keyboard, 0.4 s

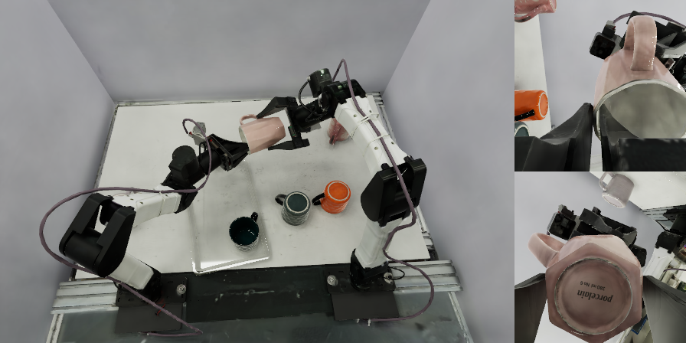R 22 629 497, -78 63 5, 32 47 -82, 84. L -37 673 479, 75 -1 67, 0 -100 -2, 5. Camera 919, -1 86 51, 100 1 0

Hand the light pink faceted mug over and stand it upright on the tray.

R> d11 r5 L> a3 r1 s1 x5
